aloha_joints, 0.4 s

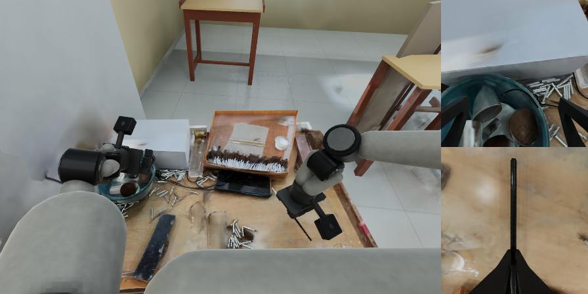R joints -52 55 -77 -113 -73 -51 -46, 337 -140 65, 1 0 -100, -43 90 0, 4. L joints 21 31 23 -142 16 70 -24, 485 294 121, 68 -15 -72, -21 -98 0, 89. Torso joints 708. Base. Camera 63 62 612, 69 -2 -73, -1 -100 1
[0.371, 0.532, 0.393, -2.477, 0.285, 1.230, -0.418, 0.98, -0.900, 0.962, -1.345, -1.968, -1.273, -0.897, -0.802, 0.04, 0.708, 0.000, 0.000, 0.000]

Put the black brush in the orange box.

[0.371, 0.532, 0.393, -2.477, 0.285, 1.230, -0.418, 1.00, -0.906, 0.965, -1.346, -1.968, -1.266, -0.901, -0.807, 0.00, 0.708, 0.000, 0.000, 0.000]
